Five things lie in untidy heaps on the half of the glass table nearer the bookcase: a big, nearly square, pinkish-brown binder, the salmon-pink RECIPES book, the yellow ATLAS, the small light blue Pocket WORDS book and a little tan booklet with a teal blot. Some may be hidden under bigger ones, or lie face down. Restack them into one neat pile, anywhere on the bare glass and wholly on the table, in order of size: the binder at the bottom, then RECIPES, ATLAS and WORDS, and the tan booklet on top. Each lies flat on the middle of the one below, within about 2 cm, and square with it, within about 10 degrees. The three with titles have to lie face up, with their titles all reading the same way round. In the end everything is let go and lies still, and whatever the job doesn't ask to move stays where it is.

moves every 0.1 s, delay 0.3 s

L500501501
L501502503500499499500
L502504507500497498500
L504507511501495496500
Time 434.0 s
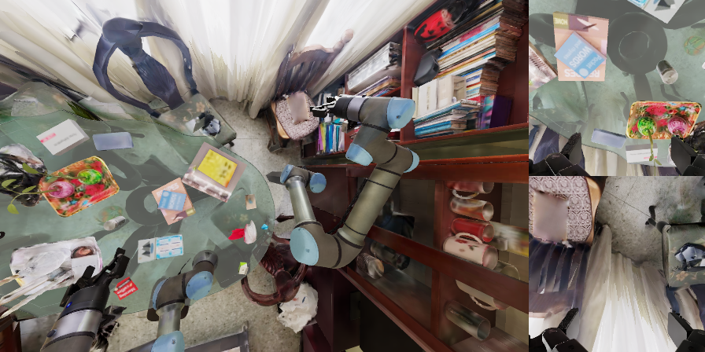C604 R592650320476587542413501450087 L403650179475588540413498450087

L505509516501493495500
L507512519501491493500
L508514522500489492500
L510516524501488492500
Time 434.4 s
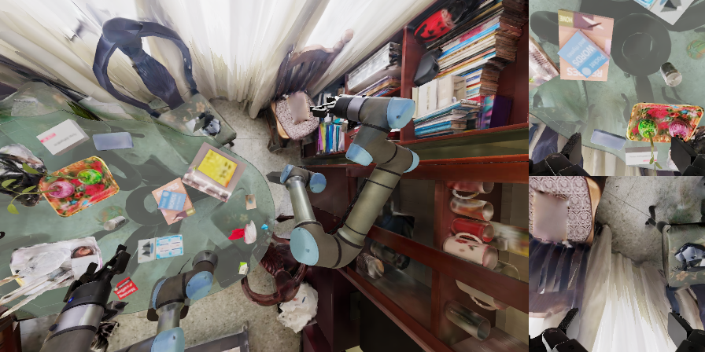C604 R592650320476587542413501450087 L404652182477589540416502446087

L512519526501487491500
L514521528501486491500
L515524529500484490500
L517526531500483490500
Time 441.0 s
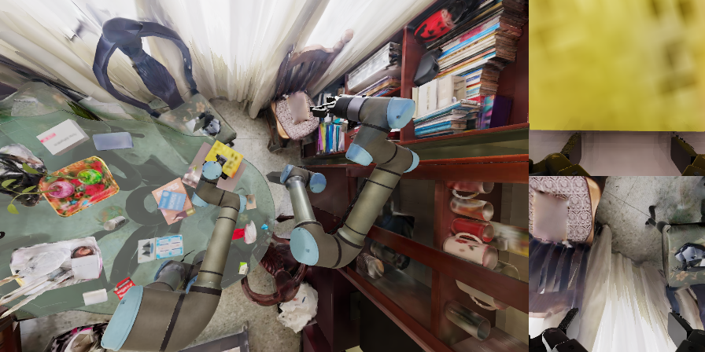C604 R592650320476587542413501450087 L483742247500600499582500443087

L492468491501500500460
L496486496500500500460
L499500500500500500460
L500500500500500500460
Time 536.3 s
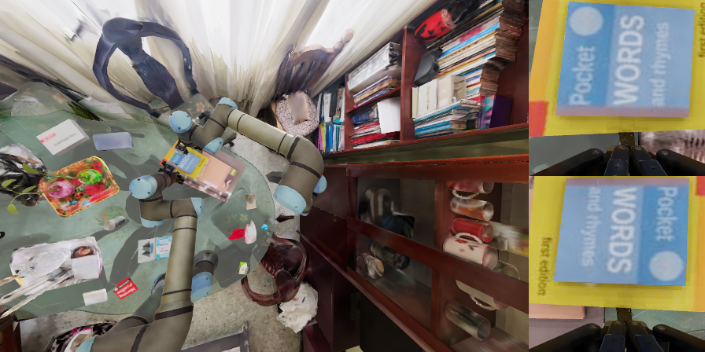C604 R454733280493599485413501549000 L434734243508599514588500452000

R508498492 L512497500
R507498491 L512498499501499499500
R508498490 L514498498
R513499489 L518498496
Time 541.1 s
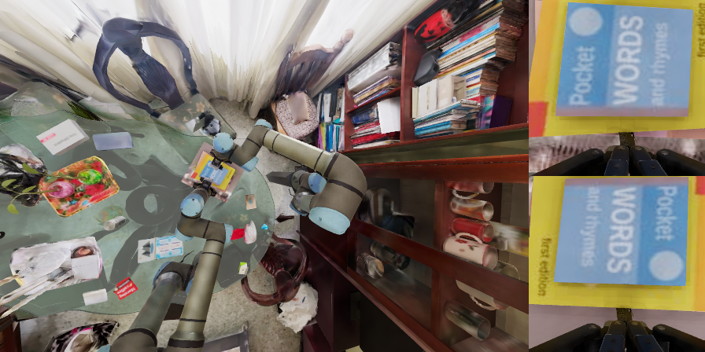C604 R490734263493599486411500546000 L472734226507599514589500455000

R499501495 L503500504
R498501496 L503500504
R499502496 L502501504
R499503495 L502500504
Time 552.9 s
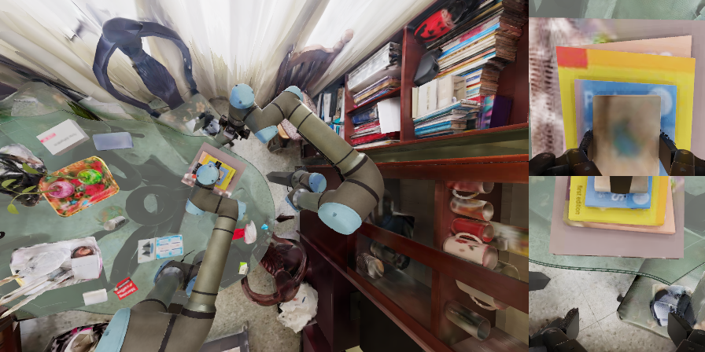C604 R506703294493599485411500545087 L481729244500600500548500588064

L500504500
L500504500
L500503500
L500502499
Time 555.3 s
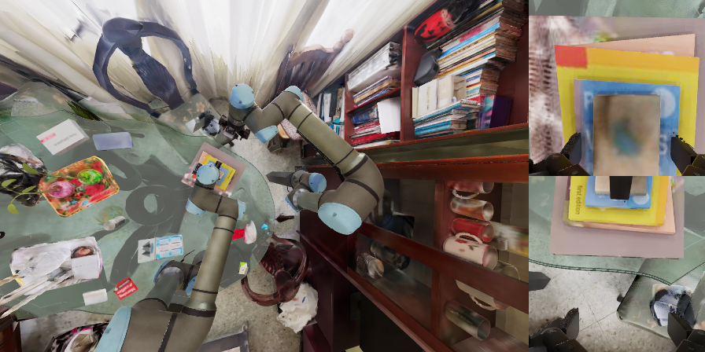C604 R506703294493599485411500545087 L481730243500600500548501588087

L516448492
L527446486
L532449483
L523468488
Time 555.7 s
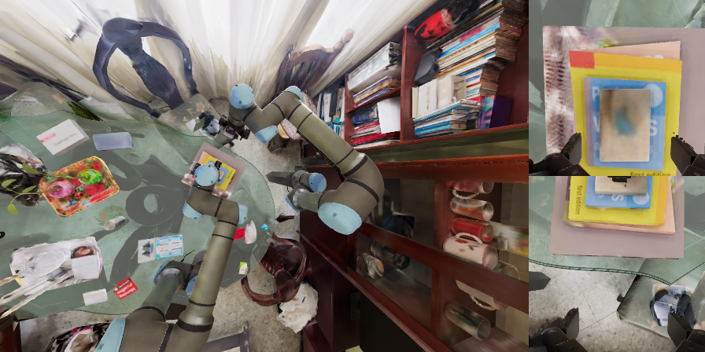C604 R506703294493599485411500545087 L482716243500600499548501588087

L510486495
hold
hold
hold
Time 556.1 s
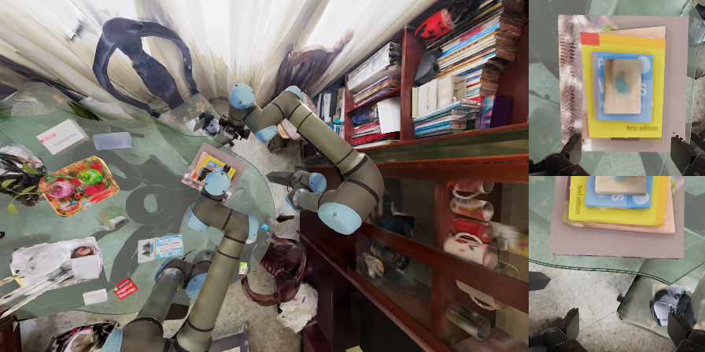C604 R506703294493599485411500545087 L491701238500600500548500588087

hold
hold
hold
hold
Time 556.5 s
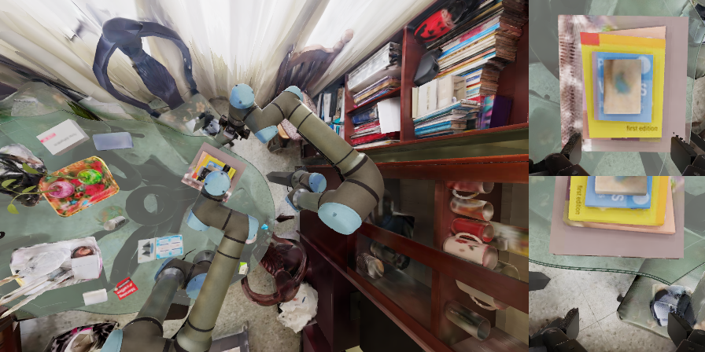C604 R506703294493599485411500545087 L491701238500600500548500588087

hold
hold
hold
hold
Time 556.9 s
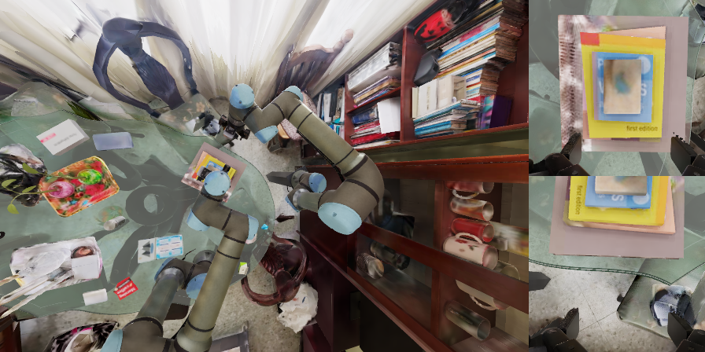C604 R506703294493599485411500545087 L491701238500600500548500588087

hold
hold
hold
hold
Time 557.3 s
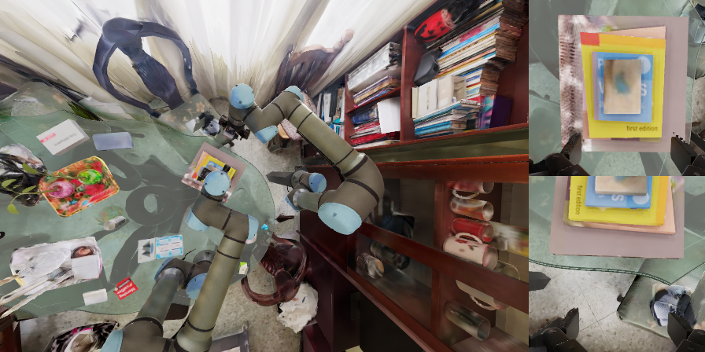C604 R506703294493599485411500545087 L491701238500600500548500588087

done
